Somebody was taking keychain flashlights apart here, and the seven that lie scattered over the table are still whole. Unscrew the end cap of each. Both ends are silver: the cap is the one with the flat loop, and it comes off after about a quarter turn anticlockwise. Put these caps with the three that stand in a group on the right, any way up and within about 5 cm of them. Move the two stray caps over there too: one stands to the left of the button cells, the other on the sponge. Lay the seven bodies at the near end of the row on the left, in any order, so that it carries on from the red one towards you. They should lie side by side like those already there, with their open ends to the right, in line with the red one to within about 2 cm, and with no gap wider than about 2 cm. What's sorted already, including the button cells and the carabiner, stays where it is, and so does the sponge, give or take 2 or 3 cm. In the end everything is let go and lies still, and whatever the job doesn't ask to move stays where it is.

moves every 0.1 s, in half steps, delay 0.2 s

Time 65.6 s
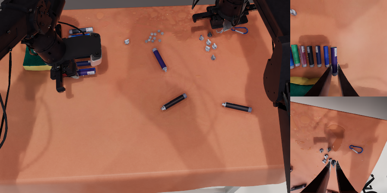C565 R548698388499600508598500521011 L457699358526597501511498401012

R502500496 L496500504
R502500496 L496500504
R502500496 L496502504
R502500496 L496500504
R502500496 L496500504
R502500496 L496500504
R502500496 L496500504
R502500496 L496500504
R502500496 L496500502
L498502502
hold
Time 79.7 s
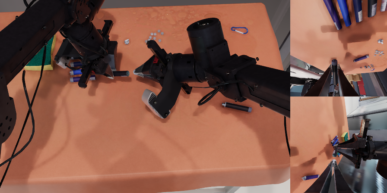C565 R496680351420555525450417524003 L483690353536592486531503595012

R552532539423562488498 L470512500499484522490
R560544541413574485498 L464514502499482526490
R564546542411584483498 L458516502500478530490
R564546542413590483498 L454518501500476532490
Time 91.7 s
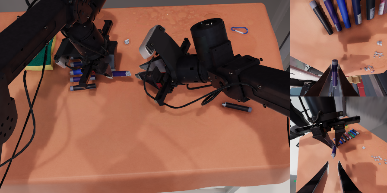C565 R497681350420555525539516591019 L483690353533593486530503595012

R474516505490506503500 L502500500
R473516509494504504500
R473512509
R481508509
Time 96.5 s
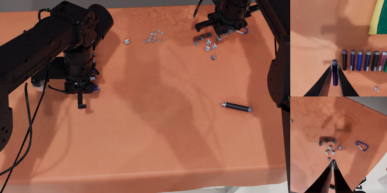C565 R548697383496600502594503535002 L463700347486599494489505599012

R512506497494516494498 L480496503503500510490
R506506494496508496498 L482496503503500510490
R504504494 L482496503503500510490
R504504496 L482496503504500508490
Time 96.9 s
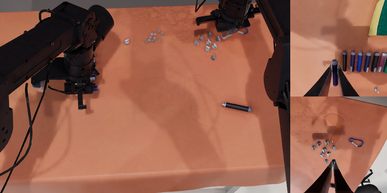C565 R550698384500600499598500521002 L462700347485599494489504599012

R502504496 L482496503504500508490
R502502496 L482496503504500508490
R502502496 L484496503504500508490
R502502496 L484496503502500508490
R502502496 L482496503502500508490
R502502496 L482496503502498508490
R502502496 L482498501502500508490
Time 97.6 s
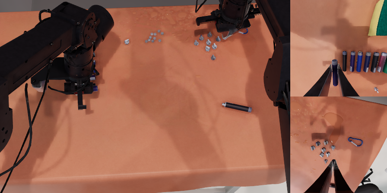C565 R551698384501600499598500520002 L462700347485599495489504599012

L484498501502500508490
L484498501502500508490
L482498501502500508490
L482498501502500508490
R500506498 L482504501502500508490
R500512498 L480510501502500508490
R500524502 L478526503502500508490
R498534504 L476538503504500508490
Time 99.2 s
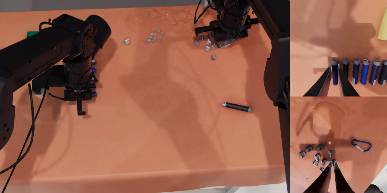C565 R551707383501600498598499519008 L461708347485599495488503599017

R498492500500500500517 L484494501501500510500
R498484502500500500517 L488484501501500510500
R500466500500500500510 L492466502501500510500
R500452500 L496454500501500510500
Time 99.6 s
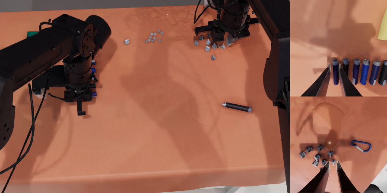C565 R551706383501600498598499519019 L461708347485599495489503599018

R500448468500476500500 L492464500501500510500
R501450440500452500500 L486478497502500508500
R504460400502412502500 L482490499502498508500
R501468378506382504500 L482492501502498508500
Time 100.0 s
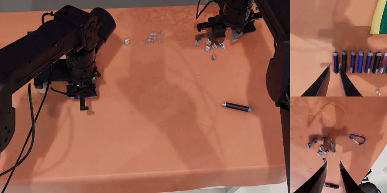C565 R552699379502600496597499526024 L463702347485599495489503599018

R500488366506370504500 L482496501502498508500
R499502372506370504500 L482496501502500508500
R499514404506396502500 L482496501502500508500
R498516434506420502500 L484496501502500508500
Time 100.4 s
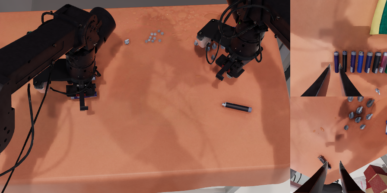C565 R553695354501600496559502581024 L463701347485599495489504599018

R497510474506456502500 L482496501502500508500
R496504494504480502500 L482496501502500508500
R498500504504492502500 L482496501502500508500
L484496501502500508500
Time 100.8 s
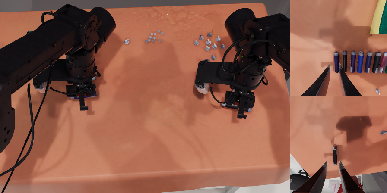C565 R553697342502600498520502598024 L463701347485599495489504599018

L482496501502500508500
L486496501502500508500
L486498501502500506500
L486498501502500506500
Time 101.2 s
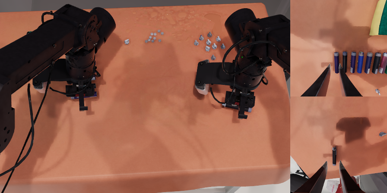C565 R552697342501600499518501598025 L462701347484599495489504599018

L488498503502500506500
L490498503502500506500
L490498501502500506500
L488498501502500506500
L486498501502498506500
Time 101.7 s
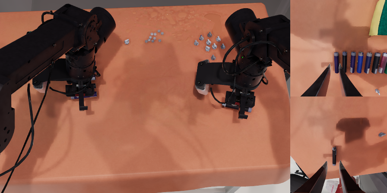C565 R552697342501600499518500598025 L462701347484599495489503599018

L486498501502498506500
L488498501502500506500
L488498501502500506500
R500508500 L488498501502500506500
R500516500500502500500 L488498501502500506500
R500534500500504500500 L488498501502500506500
R500550498498506500500 L490500499
R500554498498508500500 L494500500
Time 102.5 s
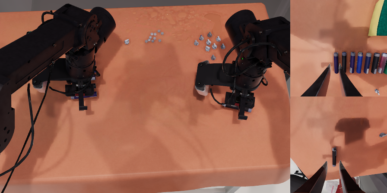C565 R552699342501600500518500598025 L462701347483598495489503599018

R500546502500508500500
R500532502500506500500
R500522502
R500514500500502500475 L496500500500500502509
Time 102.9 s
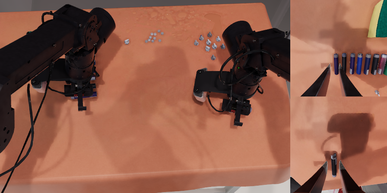C565 R552707342501600499521501598025 L461701347482598495489503599018

R500510500500502500475 L498500500500500502509
R500506498498502498487 L502496500498506496505
R500504498498502498488 L506492500497514490500
R500494498498502498488 L516484503493534476500
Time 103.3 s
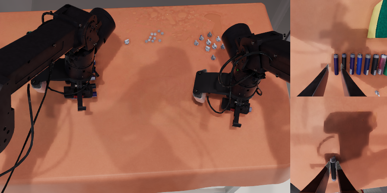C565 R552709342501600500521500598012 L461701347481598495489503599026

R502484498 L524478503490550463500
R494464502500506502490 L534470504493570452500
R486448503502512506490 L540464506497584442500
R455450509501532520490 L546458507508590434500
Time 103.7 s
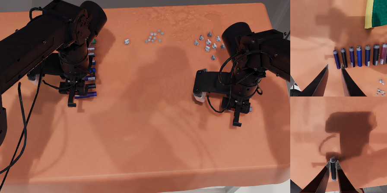C565 R552707342501600499522501598012 L463698347495600493511508599026

R427462514498548532490 L546458507514592433500
R395464520493568548490 L548458507524590431500
R376460529489582557490 L550458507530588430500
R366458534480586563490 L550454509540584428500
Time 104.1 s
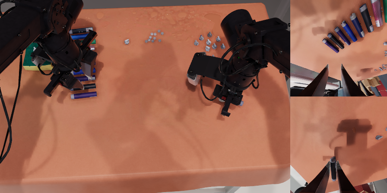C565 R544699344487599501542504591012 L468691347529595489559492580026

R364456536472586565490 L548452509548580429500
R364458536462582566490 L544456508552568433500
R364456536456578568490 L540460506550558437500
R372458535454568565490 L536464506545546446500
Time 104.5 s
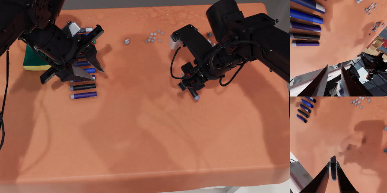C565 R520692350453588506574535557012 L475684348560579486576449539026

R382458535454560562490 L532466506541538452500
R404466529459546552490 L524478503530528464500
R421472524464536542490 L518484503524520469500
R447480517474522531490 L514490503515510479500
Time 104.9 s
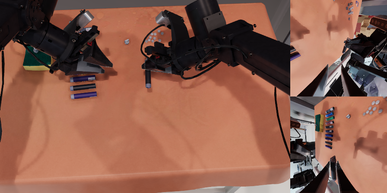C565 R498685355427568510568572512012 L480678349577562486563423503026

R463486512483514521490 L510492505509506486500
R480492507491508512490 L508492504505504490500
R490496505498504506490 L508492502502502492500
R494498502 L508494500500502492500
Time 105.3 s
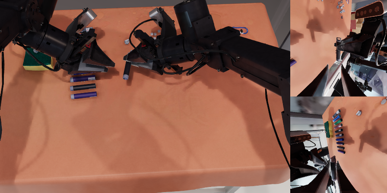C565 R489682357418556512556583492012 L481678349581557486557418494026

R494498502 L508494502500502492500
R494498502 L506494502500502492500
R494498502 L506494500500502492500
R494498502 L508494500500502492500
R494498502 L508494502500500492500
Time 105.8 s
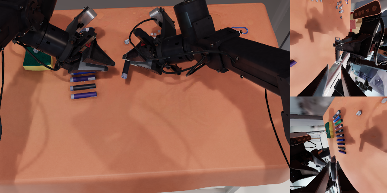C565 R489682357418556512555583490012 L481677349581557486556418493026

L508494502500500492500
L508494502500502492500
L506492502500502492500
L506492500500502492500
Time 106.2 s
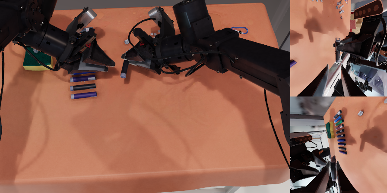C565 R488682358417555513554584491012 L481678349581557486556418493026

L506494500500502492500
L508494500500502492500
L514498501500502492500
L518500501500500492500
L532508500500500492500
L544512497500502494500
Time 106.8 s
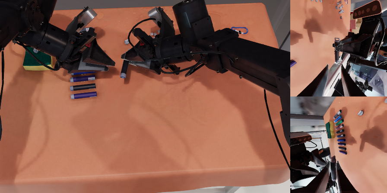C565 R488682358417555513554584491012 L481678349581557486556418493026

L546510499502502494500
L540512500500502494500
L526510503
L518508503
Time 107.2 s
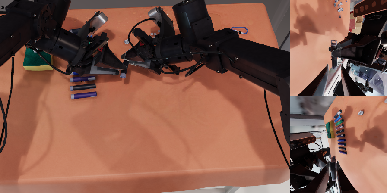C565 R488682358417555513554584491012 L487680348582556485555417493026

L512504501500500496474
L510502501502500496474
L508498500502502494487
L510496501502502494489
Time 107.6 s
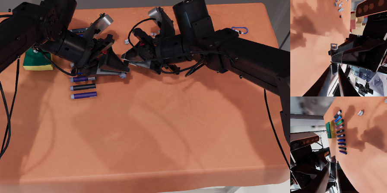C565 R488682358417555513554584490012 L489682349581556486556417493013

R500498502500500500514 L510494501502502494489
R500498500500500500512 L508494502502502494489
R508494498500500500509 L508494500502502494490
R518490497 L508494500
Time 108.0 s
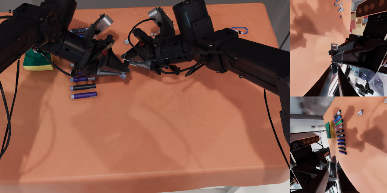C565 R488682358417555513554584490018 L489682349581556486556417493012

R541476492 L508494502
R559466491 L508494502
R559466489 L504496502514510497490
R551472487 L502500504526518499490
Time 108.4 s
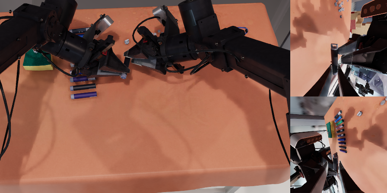C565 R492679357417554513554584490023 L489682348581556486556417493012

R533486488 L496508508552542503490
R519496491 L491518510574560508490
R508502492 L486526507588578511490
R504502494 L484526507592588511490
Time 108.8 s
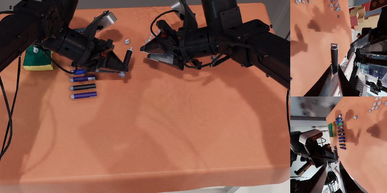C565 R500674356417554513553584491023 L488683350578561485555423468012

R504500496 L484526507588596509490
R504500496 L484526507584598511490
R504500496 L486526507572594508490
R504500496 L488522507562588508490
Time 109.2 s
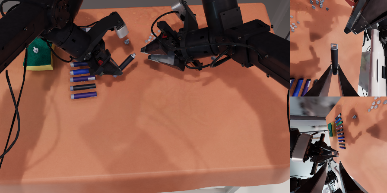C565 R500674356417554513554584490023 L484688352563576484526460412012

R504500498 L490518505544568505490
L494512502532552502490
L502508502518532499490
L506504500508518498490
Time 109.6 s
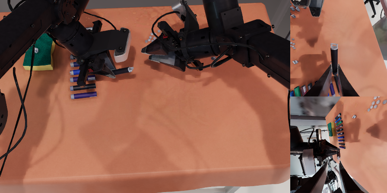C565 R500674356417555512554584491023 L480691354551585484481493402012

L508502500502508496490
L508502498
L508502500
L508502500
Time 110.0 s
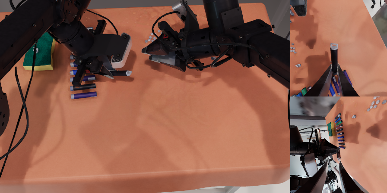C565 R501674356417555512554584490023 L480691354548586484471498404012

L508502500
L508502500
L508502500
L508500500
L508498500
L506498500
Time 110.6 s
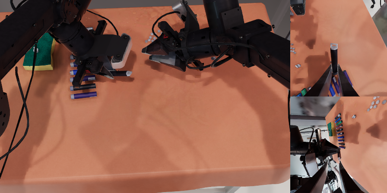C565 R501674356417555512554584490023 L480692354548586483470498405012

hold
hold
hold
R498500500
R495512484482520503500
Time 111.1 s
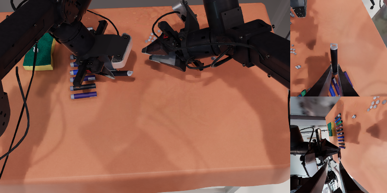C565 R501674356417555512554584490023 L481692354550585483470498405012

R490522465466538506500
R480526467459550508500
R471524476461550510500
R476516497477534509500
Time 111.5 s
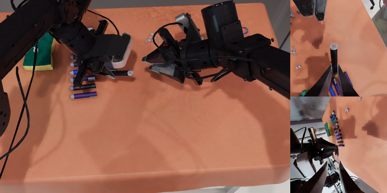C565 R500677350418556516550582472023 L481692354550585483470498405012

R483510509490518505500
R491504516500508502500
R495506510
R498502508
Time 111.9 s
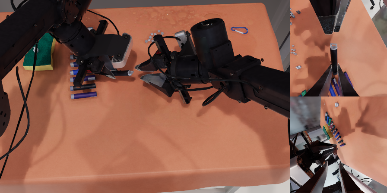C565 R496680348419555522541579454023 L481692354550585483470498405012

R498502506
R498502506
R498502506
R498502506
R500502508
R498502506
R498502506
R500504504
